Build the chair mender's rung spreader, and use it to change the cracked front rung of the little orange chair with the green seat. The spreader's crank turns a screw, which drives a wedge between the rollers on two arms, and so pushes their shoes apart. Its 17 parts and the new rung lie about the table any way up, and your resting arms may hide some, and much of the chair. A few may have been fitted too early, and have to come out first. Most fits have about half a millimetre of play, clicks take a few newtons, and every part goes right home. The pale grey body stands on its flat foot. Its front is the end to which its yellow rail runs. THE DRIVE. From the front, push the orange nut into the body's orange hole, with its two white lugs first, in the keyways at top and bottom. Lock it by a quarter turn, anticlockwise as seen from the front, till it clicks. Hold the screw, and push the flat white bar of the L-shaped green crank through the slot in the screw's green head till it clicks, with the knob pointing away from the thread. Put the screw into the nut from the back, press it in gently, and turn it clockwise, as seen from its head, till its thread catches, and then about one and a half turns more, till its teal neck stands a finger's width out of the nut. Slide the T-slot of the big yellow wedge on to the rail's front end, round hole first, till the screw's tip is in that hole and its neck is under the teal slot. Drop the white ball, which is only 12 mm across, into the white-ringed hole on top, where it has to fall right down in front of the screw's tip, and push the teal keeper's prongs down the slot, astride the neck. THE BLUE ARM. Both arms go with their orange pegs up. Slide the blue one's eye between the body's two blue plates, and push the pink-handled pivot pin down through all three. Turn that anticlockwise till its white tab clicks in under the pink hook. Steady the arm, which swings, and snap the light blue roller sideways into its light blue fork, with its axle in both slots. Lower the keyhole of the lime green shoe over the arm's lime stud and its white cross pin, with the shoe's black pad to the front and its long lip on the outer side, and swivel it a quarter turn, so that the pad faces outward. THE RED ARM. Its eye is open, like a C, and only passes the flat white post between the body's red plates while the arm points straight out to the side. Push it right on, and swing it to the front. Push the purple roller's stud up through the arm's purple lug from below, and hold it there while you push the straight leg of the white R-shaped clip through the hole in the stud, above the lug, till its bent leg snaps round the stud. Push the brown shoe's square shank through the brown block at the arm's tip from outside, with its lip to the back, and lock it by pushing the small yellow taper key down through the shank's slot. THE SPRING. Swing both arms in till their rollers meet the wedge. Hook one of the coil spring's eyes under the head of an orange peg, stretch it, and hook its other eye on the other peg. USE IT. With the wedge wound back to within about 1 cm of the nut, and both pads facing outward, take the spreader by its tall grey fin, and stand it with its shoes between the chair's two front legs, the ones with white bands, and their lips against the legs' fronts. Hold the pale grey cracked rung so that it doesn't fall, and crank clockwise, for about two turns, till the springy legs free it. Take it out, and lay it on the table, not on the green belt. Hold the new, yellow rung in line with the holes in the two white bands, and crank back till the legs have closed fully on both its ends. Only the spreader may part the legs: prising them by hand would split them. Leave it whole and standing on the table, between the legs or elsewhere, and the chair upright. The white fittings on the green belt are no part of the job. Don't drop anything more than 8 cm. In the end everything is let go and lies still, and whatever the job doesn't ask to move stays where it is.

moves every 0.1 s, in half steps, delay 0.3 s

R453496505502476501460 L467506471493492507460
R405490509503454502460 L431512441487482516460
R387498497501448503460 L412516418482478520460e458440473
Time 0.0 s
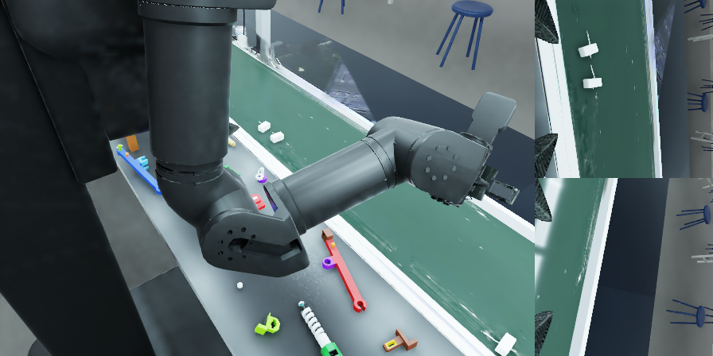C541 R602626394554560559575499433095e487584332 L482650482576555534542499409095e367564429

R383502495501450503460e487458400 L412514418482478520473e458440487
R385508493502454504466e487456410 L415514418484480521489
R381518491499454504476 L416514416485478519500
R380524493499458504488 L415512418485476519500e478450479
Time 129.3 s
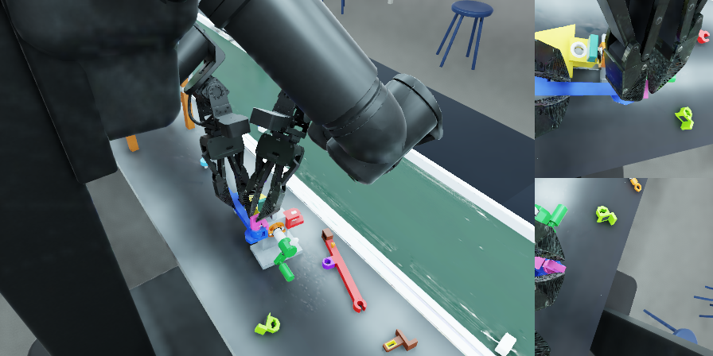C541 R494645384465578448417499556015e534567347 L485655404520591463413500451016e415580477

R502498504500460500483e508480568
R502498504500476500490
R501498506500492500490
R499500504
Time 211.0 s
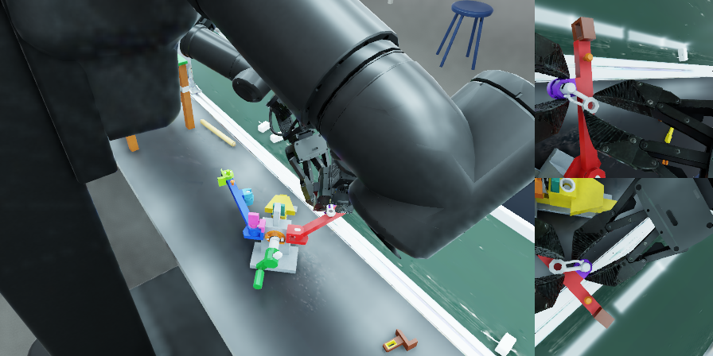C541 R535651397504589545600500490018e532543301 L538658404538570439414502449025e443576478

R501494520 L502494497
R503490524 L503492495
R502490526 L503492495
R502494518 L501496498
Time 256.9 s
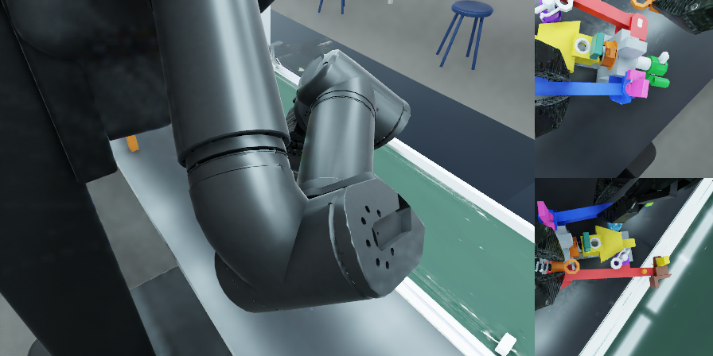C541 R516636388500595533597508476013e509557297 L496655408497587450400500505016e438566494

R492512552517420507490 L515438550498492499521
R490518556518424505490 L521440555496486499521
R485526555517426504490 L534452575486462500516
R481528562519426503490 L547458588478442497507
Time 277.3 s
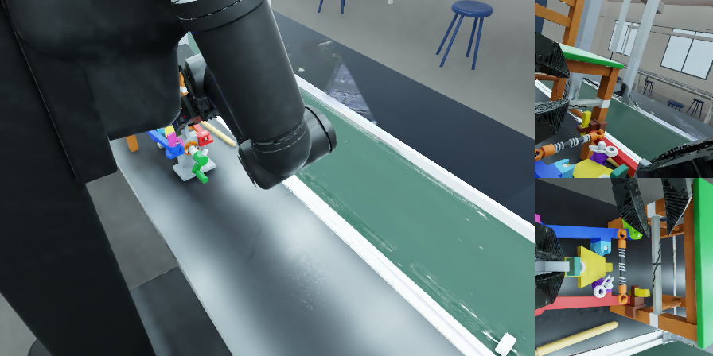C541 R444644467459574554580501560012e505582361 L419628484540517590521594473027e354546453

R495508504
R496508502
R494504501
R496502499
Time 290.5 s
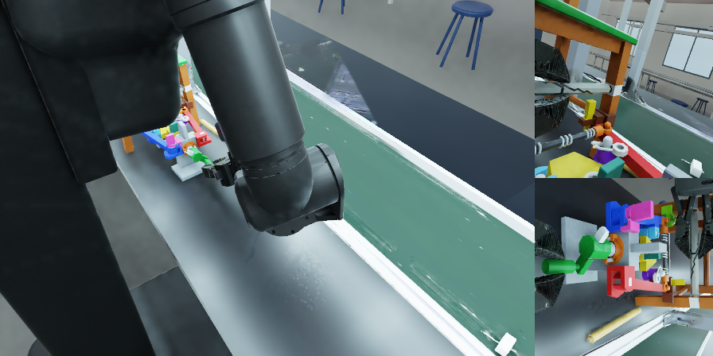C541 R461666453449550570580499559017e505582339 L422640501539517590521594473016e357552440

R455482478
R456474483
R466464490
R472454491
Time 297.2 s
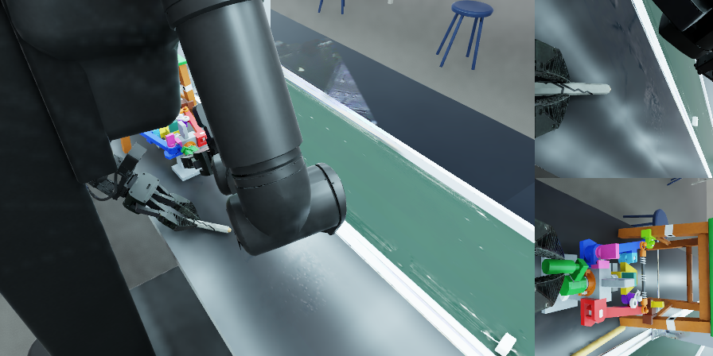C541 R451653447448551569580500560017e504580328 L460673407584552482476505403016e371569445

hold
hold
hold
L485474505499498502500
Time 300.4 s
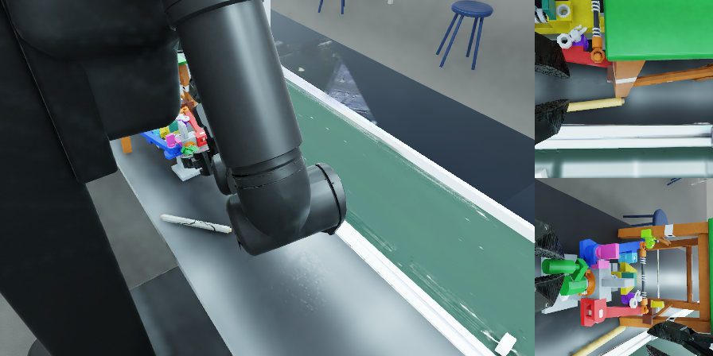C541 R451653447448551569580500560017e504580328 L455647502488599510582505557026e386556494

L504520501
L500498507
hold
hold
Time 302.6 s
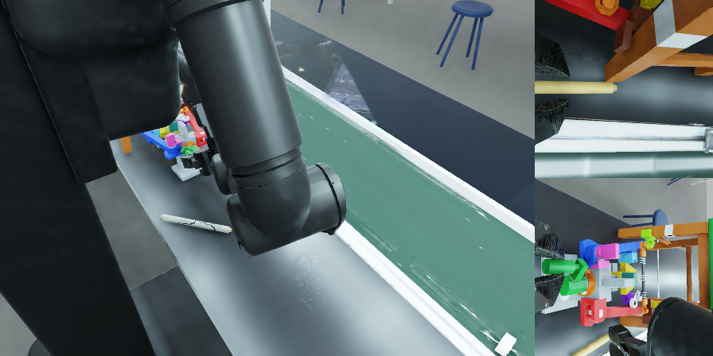C541 R451653447448551569580500560017e504580328 L458673509472591532575500566026e409575484

L500504500
L498506499
L498506499
L499506497
L499506497e509494511
L499504497e509492515
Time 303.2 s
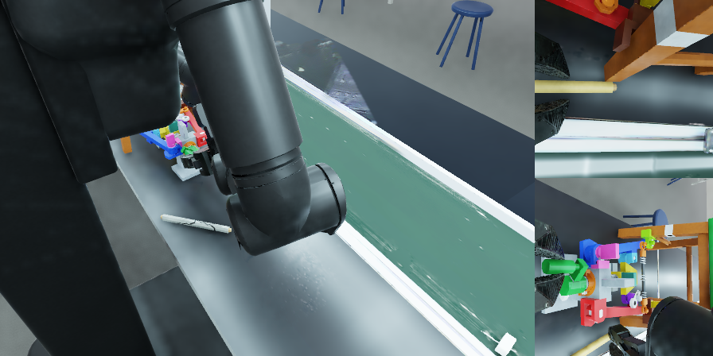C541 R451653447448551569580500560017e504580328 L458673509472591532575500566026e410575485

L502496504
L503498502501500498473
L500500500500500500473
L499500497500500500481
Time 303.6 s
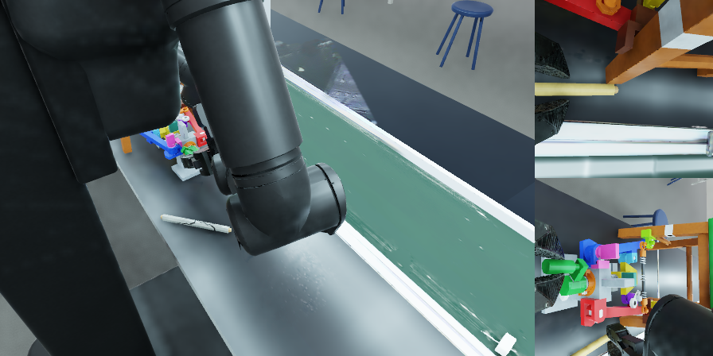C541 R451653447448551569580500560017e504580328 L458674509472591532575500566026e411574486

L499500497500500500486
L501500498500500500486
L500500500500500500486
hold
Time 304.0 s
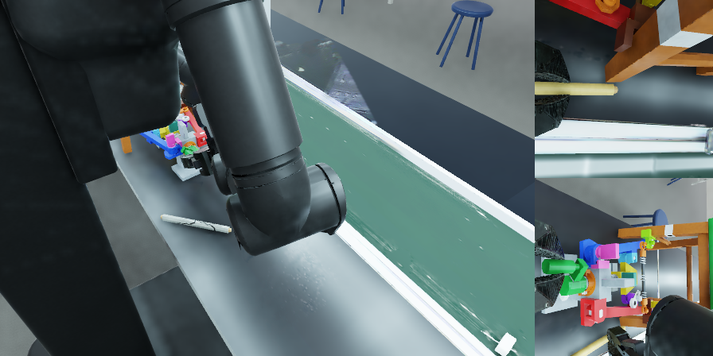C541 R451653447448551569580500560017e504580328 L458674509472591532575500566014e411574486

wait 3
L504486493498502499490
L508470488497502498490
L516452487494512491490
L523444487488522485490
L508424503498544492490
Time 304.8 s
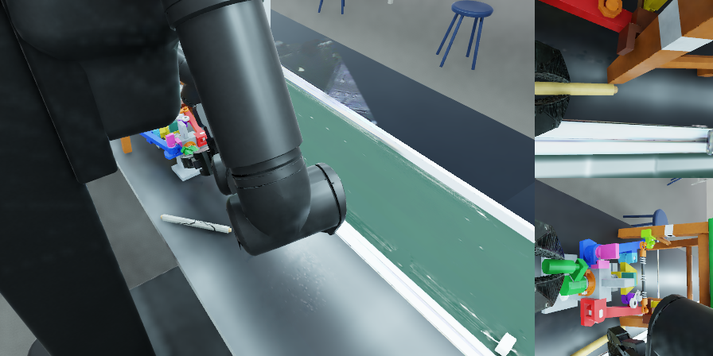C541 R451653447448551569580500560017e504580328 L458672508473591531576500566014e410573487

L496404521511560498490e443414565
L482402517522568503490e447410559
L482402512529570503490
L469416489535566509490
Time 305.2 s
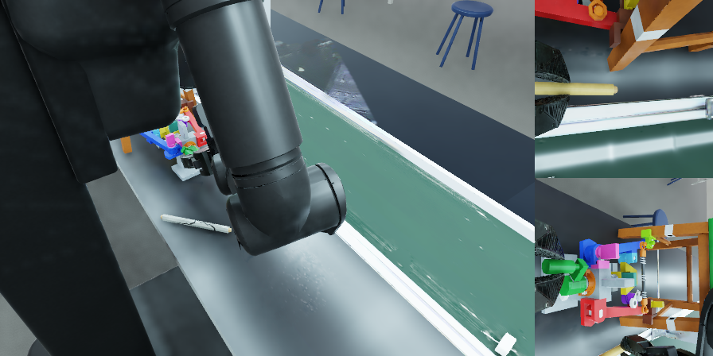C541 R451653447448551569580500560017e504580328 L461659507486593534588497547014e401564495

L458424480541560510490
L451442465542558516490
L447448465544556520490
L448460466540552531490
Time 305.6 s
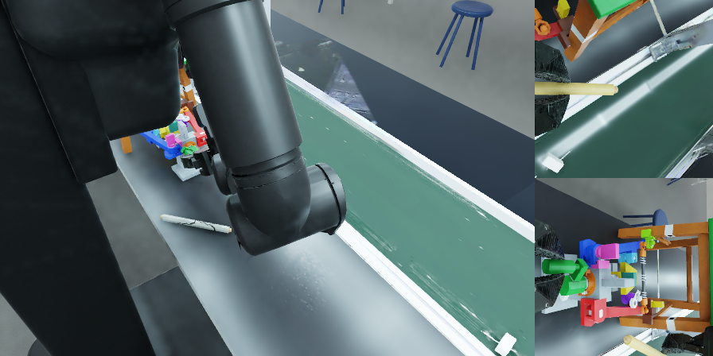C541 R451653447448551569580500560017e504580328 L459639509506581558600494498014e391549502

L446464469542552542490e404482432
L445470471543552555490e406488421
L442478472540548562490e417494415
L439492477537530567490e425530377
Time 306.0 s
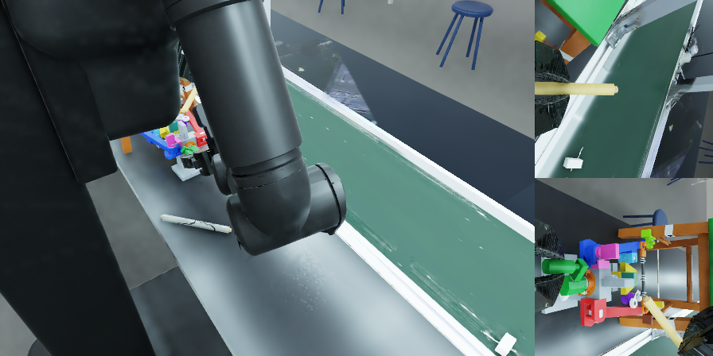C541 R451653447448551569580500560017e504580328 L452629503522564573592512462014e379546496

L442506479533516570490
L443520481532496571490e483604285
L441530485532482571490e531616264
L438544485529474569490e567606288
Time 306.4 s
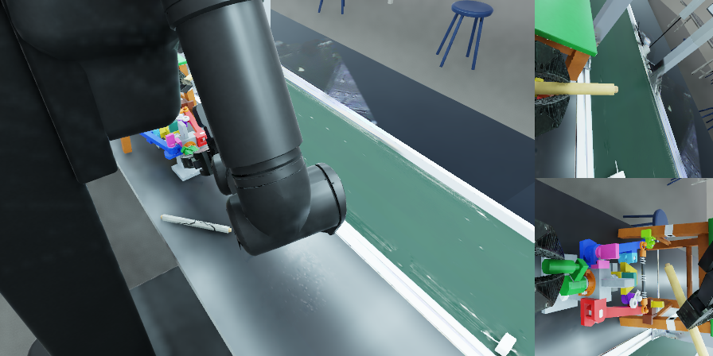C541 R451653447448551569580500560017e504580328 L445626498522554581567553447014e365547481

L446548488523474560490e589580346
L462542506514484533490
L473538518506494513490
L484518521504498505490
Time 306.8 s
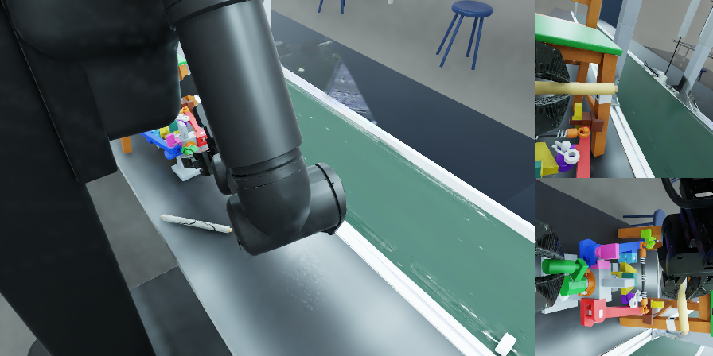C541 R451653447448551569580500560017e504580328 L432632495491536593531590468014e369567440

L492504512e503500488
L498498506e503500485
L493500500
L494498501
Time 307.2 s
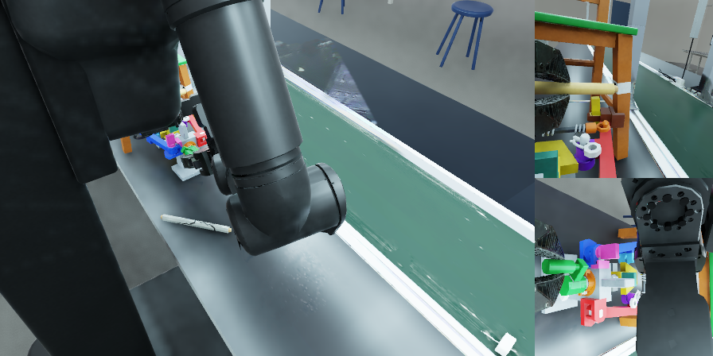C541 R451653447448551569580500560017e504580328 L428638497483531593523594473014e376572433

L496498502
hold
hold
hold
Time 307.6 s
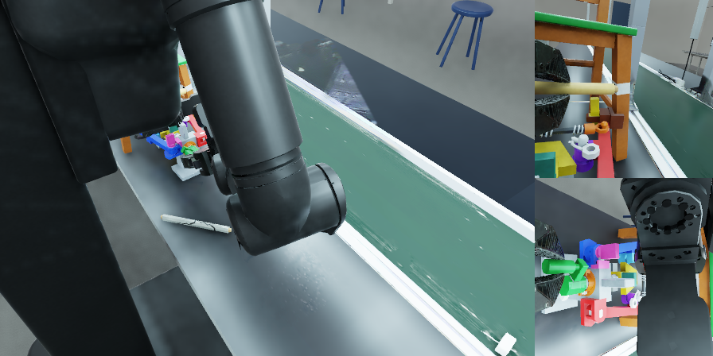C541 R451653447448551569580500560017e504580328 L428638497482531593523594473014e376572432

hold
hold
L498504503
L495508508499500502490
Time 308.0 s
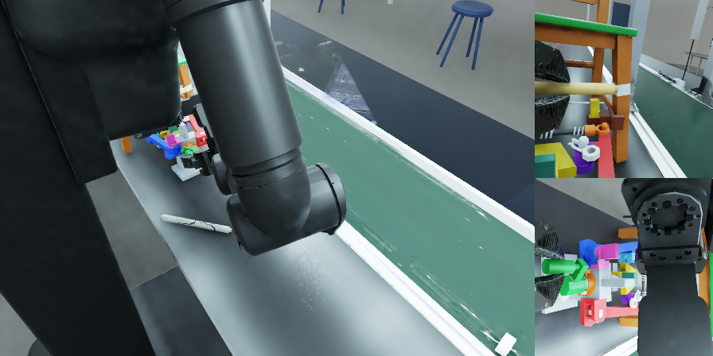C541 R451653447448551569580500560017e504580328 L428638497482531594522594474014e376572432

L496508509
L495506511501498503490e510502478
L495506511e510502473
L493506503
L491504506
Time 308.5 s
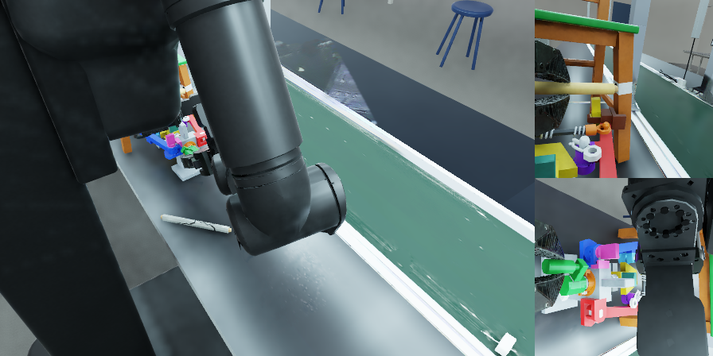C541 R451653447448551569580500560017e504580328 L427639499482531594522594473014e376572432

L492502509
L490502512
L490502512e497496493
L491502511e498496492
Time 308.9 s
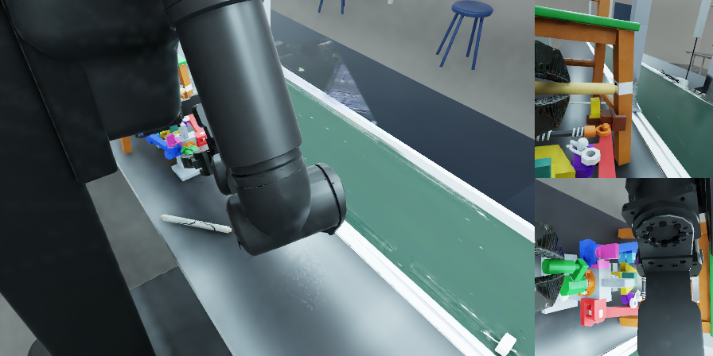C541 R451653447448551569580500560017e504580328 L426639500481531593522594473014e377572429

L490502508
L496500507
L499498504
hold
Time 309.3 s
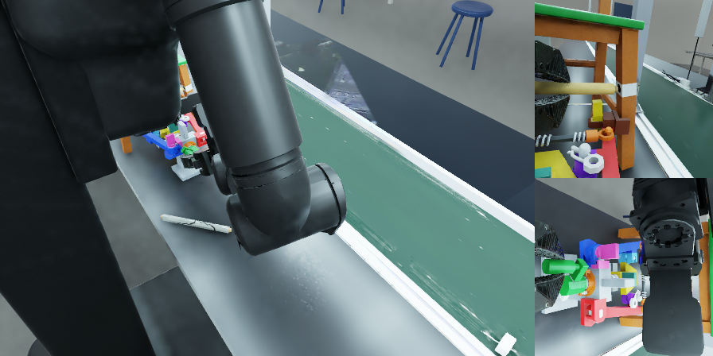C541 R451653447448551569580500560017e504580328 L424640502481531593521594473014e376572429

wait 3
R497504498
R494508494
R491518492
R489526491
R492536490
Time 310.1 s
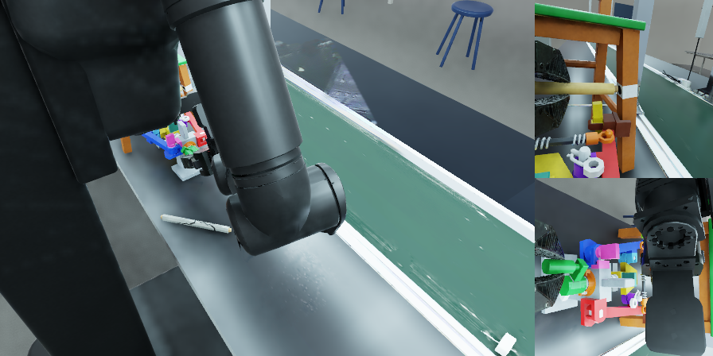C541 R451653447448551569580500560017e504580329 L424640503481531593521594474014e376571429

R496540495
R504542501
R511542505
R520536513
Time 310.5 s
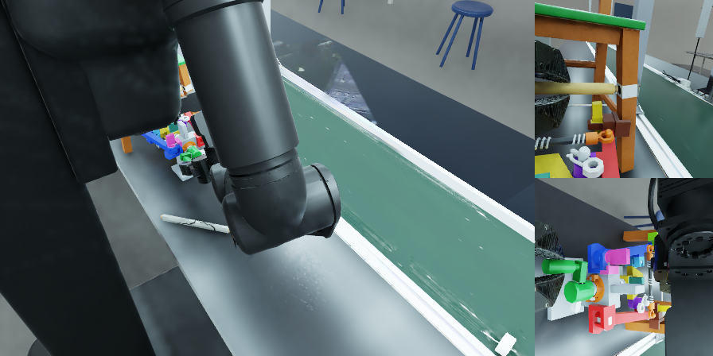C541 R450659446448551569580500560017e503581330 L424640503481531593521594474014e376571429

R525530516
R532520521
R533512522
R537502524
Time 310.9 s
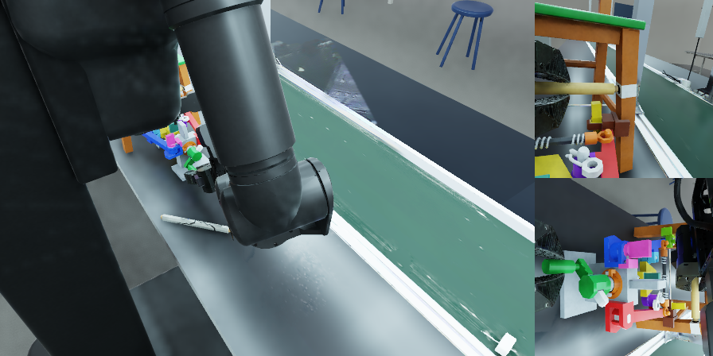C541 R452666447448551569580500560017e502582334 L424640503481531593521594474014e376571429

R537494524
R535482523
R530474520
R523466515
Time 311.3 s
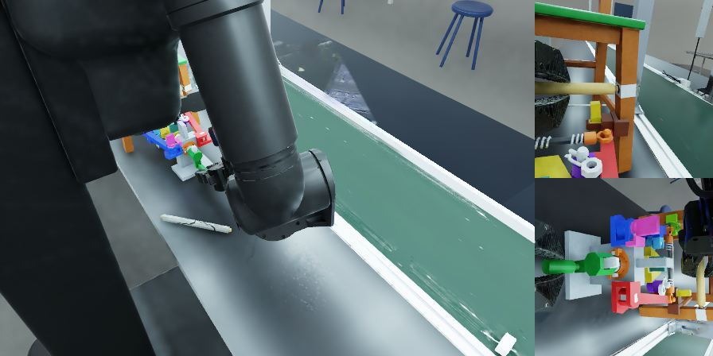C541 R458668451448551568580501560017e503583339 L424640503481531593521594474014e376571429

R518462509
R508458503
R502456497
R492460490e495496471
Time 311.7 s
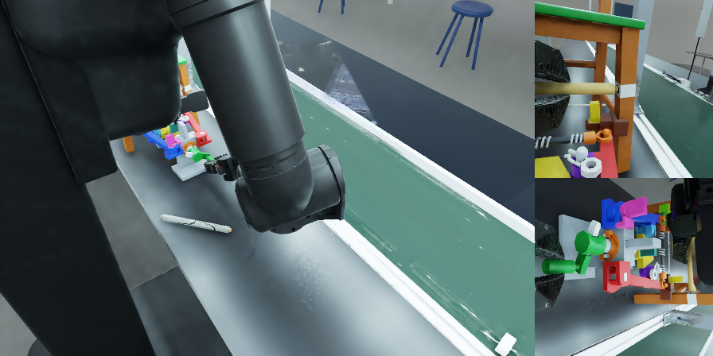C541 R464663455448551568580500560017e506582338 L424640503481531593521594473014e376571429

R485464486e492496468
R478472479
R473476475
R468488472
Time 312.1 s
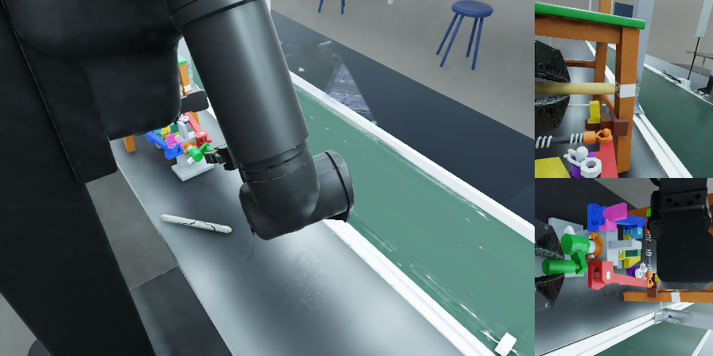C541 R463655454448551568580500560017e507581334 L424640503481531593521594473014e376571429

R465496470
R464508467
R466516468
R471528471
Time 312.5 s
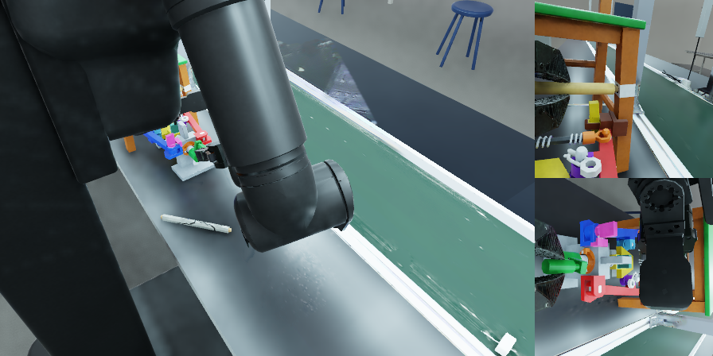C541 R459650450448551569580500560017e506580329 L424640503481531593521594473014e376571429

R473536475
R483542482
R492544487
R502544497
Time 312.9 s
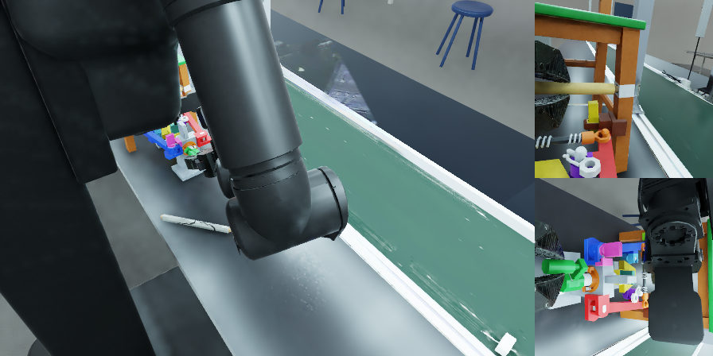C541 R453653445448550569580500560017e504580326 L424640503481531593521594473014e376571429

R509544501
R518540509
R523534513
R530524520
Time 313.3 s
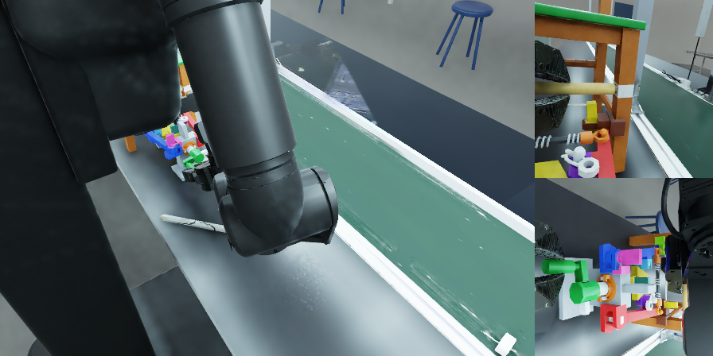C541 R452662443448550569580500560017e502581329 L424640503481531593521594473014e376571429

R533518522
R537506524e500504522
R538498525e502502516
R535488523
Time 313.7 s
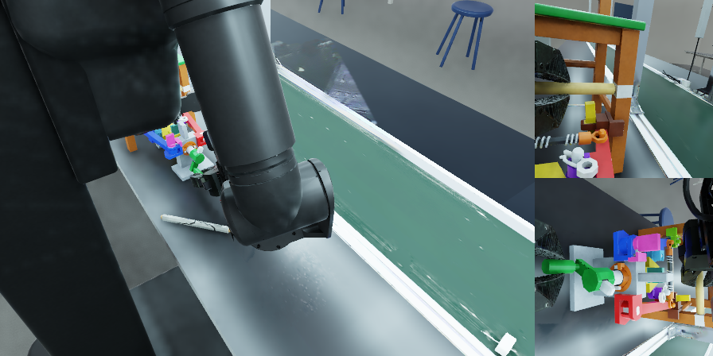C541 R456667446448551568580501560017e502582334 L424640503481531593521594474014e376571429

R532480521
R528470516
R521464512
R511460505
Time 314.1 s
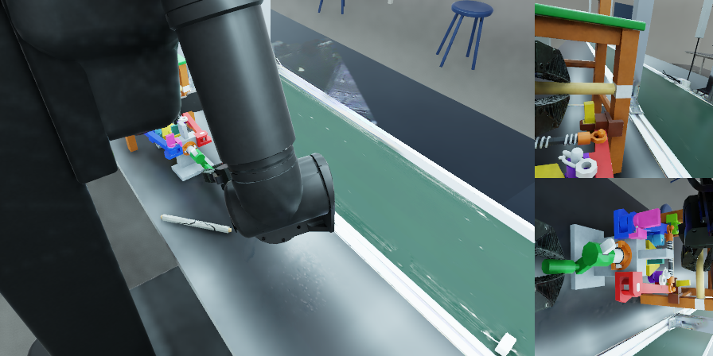C541 R463667451448551568580501560017e503583337 L424640503481531593521594474014e376571429

R506458499
R496458492
R490462486
R482468481
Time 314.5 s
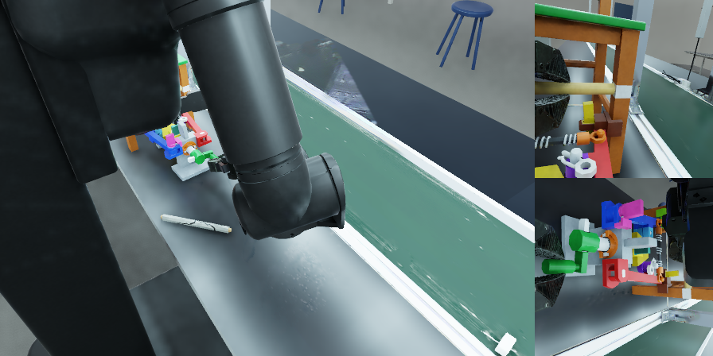C541 R466659453448551568580500560017e506581334 L424640503481531593521594474014e376571429

R477474477
R471484471
R468492469
R468504469
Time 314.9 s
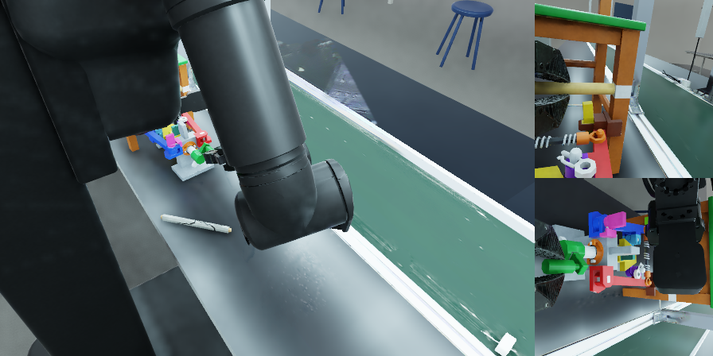C541 R464652450448551569580500560017e506580329 L424640503481531593521594473014e376571429

R472512474
R477512477
R487508484e485500490
R489510488e486502493
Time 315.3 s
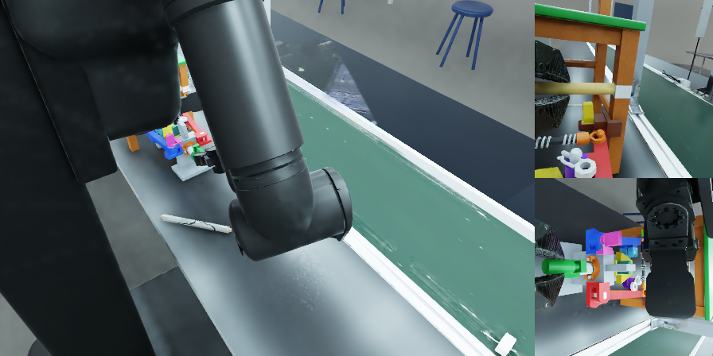C541 R459651446448551569580500560017e505579325 L424640503481531593521594473014e376571429

R492512490
R491514489
R492514490
R491514489
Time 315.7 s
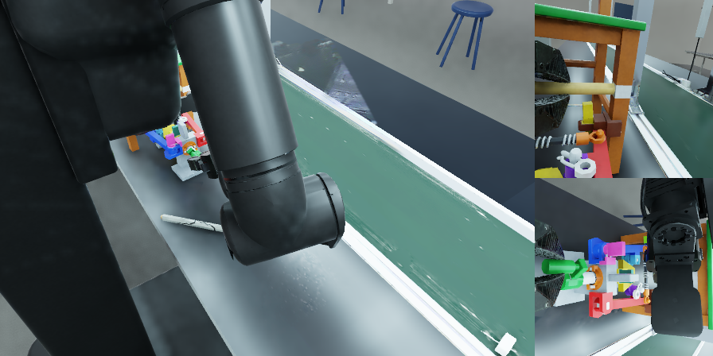C541 R456652443448551569580500560017e503579323 L424640503481531593521594473014e376571429

R492516490
R494512491
R497508493
R498504496
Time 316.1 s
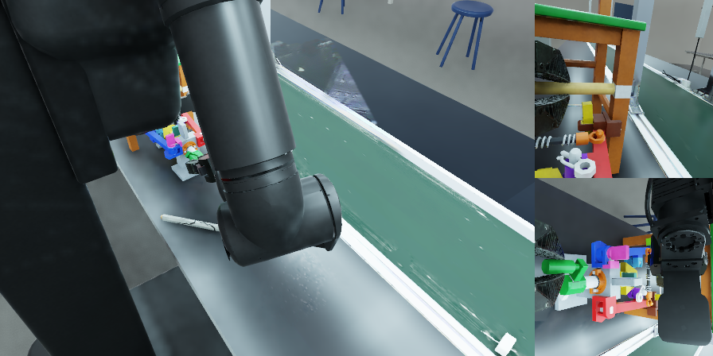C541 R455654442448550569580500560017e502579323 L424640503481531593521594473014e376571429

R498504496
R498504496
R499504497
hold
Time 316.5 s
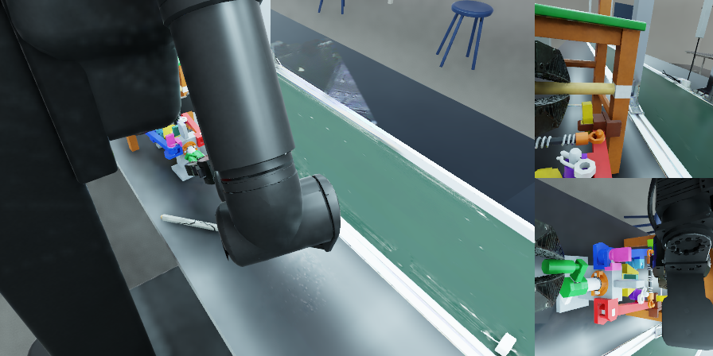C541 R454654442448551569580500560017e502579323 L424640503481531593521594473014e376571429

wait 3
R501502498500500500516 L500500500499500502514
R501500498500500500516 L500500500499500502512
R500500500500500500514 L500500500500500500510
R499496502500500500506
hold
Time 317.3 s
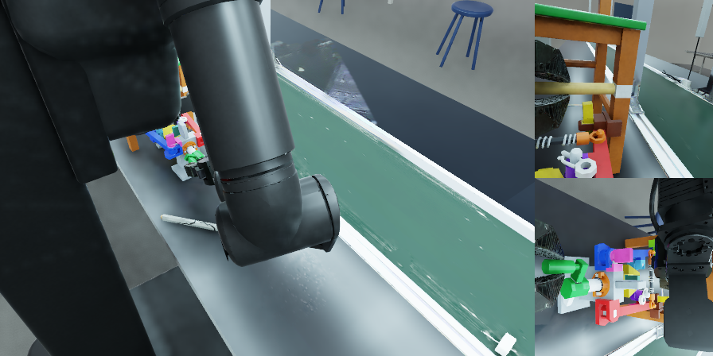C541 R454655441448551569580500560022e502579323 L424640503481531593521594473018e376571429

hold
hold
hold
R510490488 L503492473
